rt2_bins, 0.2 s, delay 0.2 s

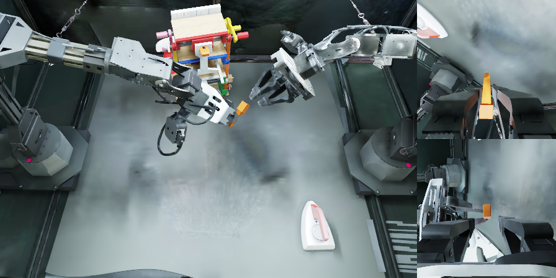R 39 -98 252, -10 78 -62, 8 -61 -79, 30. L 14 -42 217, 10 -61 -79, 76 56 -33, 11. Camera -428 0 810, 54 2 -84, 2 -100 -1

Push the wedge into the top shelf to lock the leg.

0 127 133 124 128 128 128 131 128 128 128 128 128 128 255
